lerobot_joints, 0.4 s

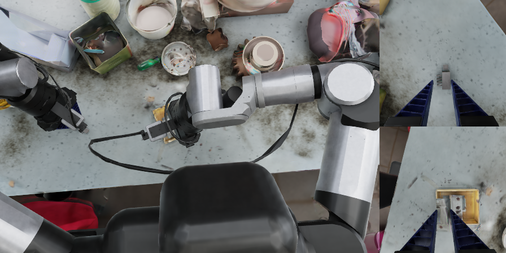R joints -93 -40 84 -110 91 -60 71, 275 43 68, -11 33 -94, 95 32 0, 27. L joints 66 145 38 -90 146 52 -141, 324 325 58, -21 -26 -94, -79 62 1, 38. Camera 136 12 1024, 15 -1 -99, -7 -100 0
{"right_j1.pos": -92.8, "right_j2.pos": -40.3, "right_j3.pos": 83.5, "right_j4.pos": -109.6, "right_j5.pos": 91.0, "right_j6.pos": -60.2, "right_j7.pos": 71.4, "right_grip.pos": 26, "left_j1.pos": 65.9, "left_j2.pos": 144.7, "left_j3.pos": 37.7, "left_j4.pos": -89.9, "left_j5.pos": 146.3, "left_j6.pos": 52.2, "left_j7.pos": -141.2, "left_grip.pos": 36}

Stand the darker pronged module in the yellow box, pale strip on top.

{"right_j1.pos": -92.1, "right_j2.pos": -39.6, "right_j3.pos": 84.2, "right_j4.pos": -108.7, "right_j5.pos": 91.8, "right_j6.pos": -59.6, "right_j7.pos": 70.9, "right_grip.pos": 0, "left_j1.pos": 65.9, "left_j2.pos": 144.7, "left_j3.pos": 37.7, "left_j4.pos": -89.9, "left_j5.pos": 146.3, "left_j6.pos": 52.2, "left_j7.pos": -141.2, "left_grip.pos": 36}
